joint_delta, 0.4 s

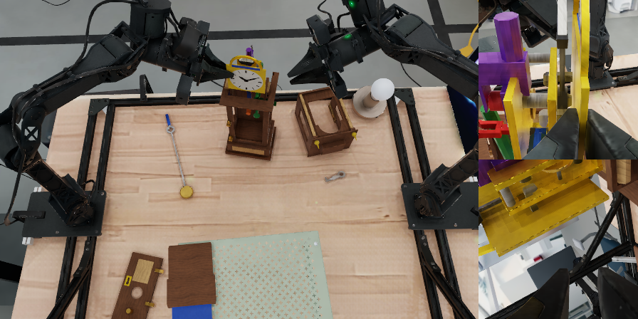R joints -49 90 87 -36 -63 78, 189 -96 362, -31 91 -29, -31 -39 -87, 14. L joints 43 94 86 -17 53 20, 202 42 365, -20 -95 -26, -98 21 0, 3. Camera -287 1 1009, 41 3 -91, -1 -100 -4

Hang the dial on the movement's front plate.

R500500500500500500501 L499498495506499500512
